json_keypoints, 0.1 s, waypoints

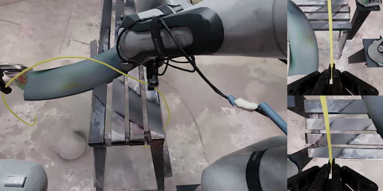R 340 -91 1068, -2 -2 -100, 100 0 -2, 6. L 328 376 1088, -3 -44 -90, -100 3 2, 6. Camera -128 -18 1605, 62 -7 -78, -7 -100 3
{"right": {"points": [343.1, -88.9, 1188.2, 327.4, -91.5, 1068.6, 353.0, -91.5, 1067.9]}, "left": {"points": [331.4, 428.2, 1196.2, 315.0, 376.2, 1088.5, 340.7, 375.6, 1088.0]}}

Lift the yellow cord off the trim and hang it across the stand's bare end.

{"right": {"points": [335.0, -59.3, 1173.7, 324.8, -69.4, 1054.2, 345.1, -69.5, 1054.2]}, "left": {"points": [327.6, 443.7, 1128.4, 316.9, 386.4, 1023.0, 337.3, 386.3, 1023.0]}}
